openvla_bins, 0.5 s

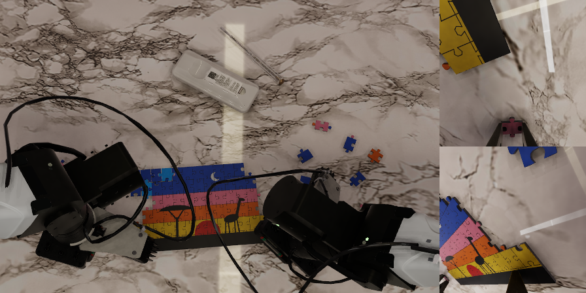R 66 123 849, -45 8 89, 68 68 28, 0. L -192 130 844, -3 36 93, -27 90 -36, 18. Camera 859, 2 -32 -95

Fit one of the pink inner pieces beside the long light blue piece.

128 128 128 128 128 128 0 135 117 107 129 126 124 43
